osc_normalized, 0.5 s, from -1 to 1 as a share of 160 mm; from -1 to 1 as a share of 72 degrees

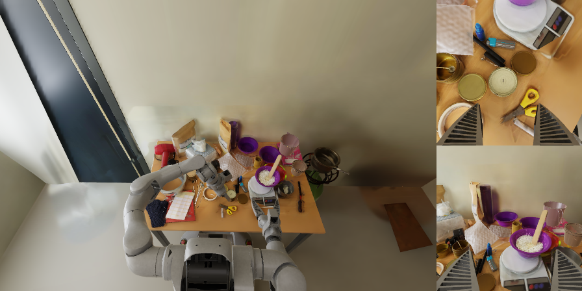R 355 -263 237, 93 0 -37, 0 -100 0, 119. L 442 -55 120, 12 -27 -95, -81 -58 7, 85. Camera -124 -30 1293, 63 2 -78, 2 -100 0

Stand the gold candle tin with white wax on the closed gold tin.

[0.000, 0.000, 0.000, 0.000, 0.000, 0.000, -0.98, 0.018, -0.051, -0.098, -0.011, -0.004, 0.001, -0.43]
